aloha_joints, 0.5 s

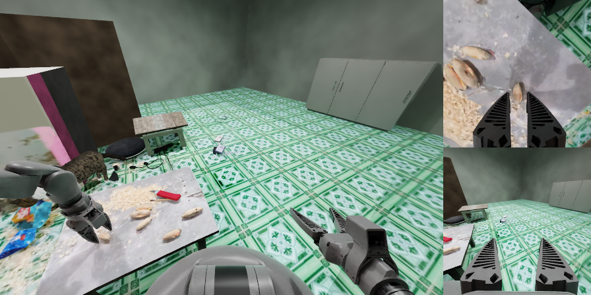R joints -125 3 11 -162 7 -19 7, 343 -271 239, 93 0 -37, 0 -100 0, 119. L joints -70 82 160 -88 10 -14 -46, 378 530 30, 4 4 -100, -92 39 -3, 46. Base. Camera 37 27 689, 84 0 -54, 0 -100 0
[-1.224, 1.430, 2.795, -1.542, 0.171, -0.251, -0.800, 0.38, -2.178, 0.056, 0.198, -2.835, 0.131, -0.335, 0.119, 0.99, 0.000, 0.000, 0.000]

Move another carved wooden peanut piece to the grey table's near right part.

[-1.176, 1.403, 2.785, -1.532, 0.155, -0.236, -0.763, 0.29, -2.178, 0.056, 0.198, -2.835, 0.131, -0.335, 0.119, 0.99, 0.000, 0.000, 0.000]
